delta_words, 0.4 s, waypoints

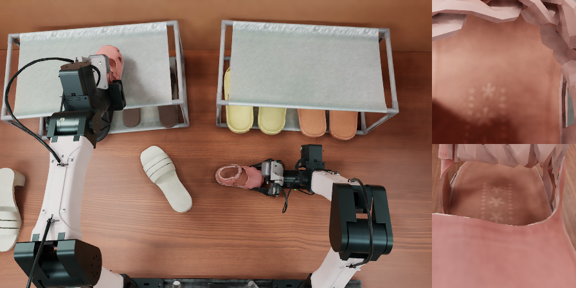R 114 953 168, -92 38 10, 11 0 99, 64. L -276 739 366, -4 72 69, 100 -1 7, 56. Camera 969, 0 96 28, 100 0 0

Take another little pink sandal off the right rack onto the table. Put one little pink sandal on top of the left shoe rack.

R away 1 cw 1 close 17 L left 8 down 22 near 1 tipnear 3 ccw 1 close 15
